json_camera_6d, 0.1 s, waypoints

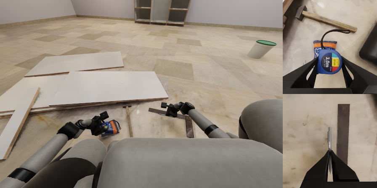R 220 178 778, -36 58 73, 26 -69 68, 7. L -254 228 634, 41 41 81, 53 62 -58, 60. Base. Camera 738, 2 -69 -72
{"right": {"position": [0.220, 0.178, 0.778], "rotation": [-0.897, -0.432, -0.094, 0.260, -0.687, 0.679], "gripper": 0.007}, "left": {"position": [-0.254, 0.228, 0.634], "rotation": [0.743, -0.668, -0.035, 0.529, 0.619, -0.581], "gripper": 0.060}, "base": [0.000, 0.000, 0.000]}

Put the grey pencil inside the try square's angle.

{"right": {"position": [0.219, 0.206, 0.796], "rotation": [-0.894, -0.440, -0.085, 0.266, -0.673, 0.690], "gripper": 0.004}, "left": {"position": [-0.254, 0.228, 0.634], "rotation": [0.741, -0.671, -0.025, 0.534, 0.612, -0.583], "gripper": 0.019}, "base": [0.000, 0.000, 0.000]}
